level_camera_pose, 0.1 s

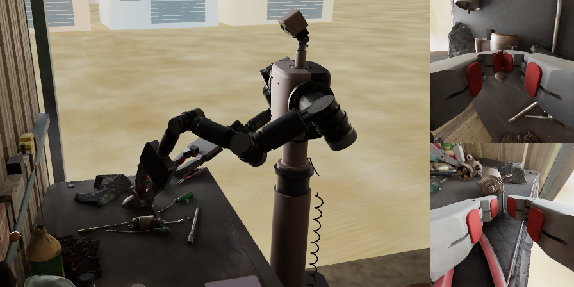R -198 833 1898, -72 35 -60, -64 0 77, 25. L -287 798 1596, -38 82 43, 55 57 -60, 11. Base. Camera 856, 0 34 94, 100 0 0
R450708724428535440436500577025 L428699649462582543555557440011 B500500500

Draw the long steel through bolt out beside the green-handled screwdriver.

R451709725428535440436500577016 L428699649462582543555557440010
